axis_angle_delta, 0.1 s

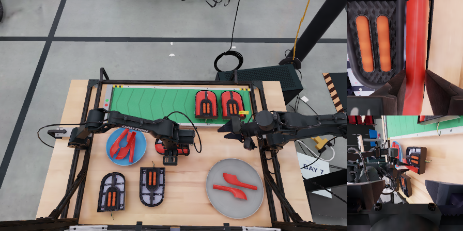R -4 -201 203, 0 87 -50, -1 -50 -87, 79. L -42 12 69, -6 -11 -99, -100 3 6, 19. Camera -299 3 1034, 41 1 -91, 1 -100 0

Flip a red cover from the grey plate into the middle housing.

right rotation: 0.28 0.52 0.81 0.1; gripper: 7.9
left position: 0.0 -0.1 -0.6; rotation: 0.39 -0.37 0.84 0.4; gripper: 1.5
